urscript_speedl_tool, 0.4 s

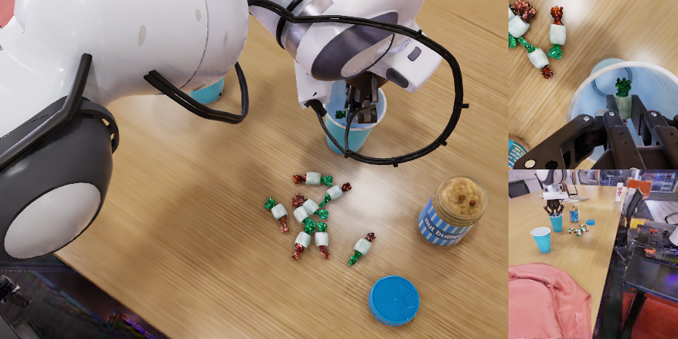R 151 826 487, 0 100 0, -7 0 100, 18. Camera 921, 0 91 42, 100 0 0

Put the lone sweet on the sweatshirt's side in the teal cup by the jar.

speedl(in_tool([0.001, -0.001, 0.000, 0.00, 0.00, 0.00]), a=5)
rq_move(156)
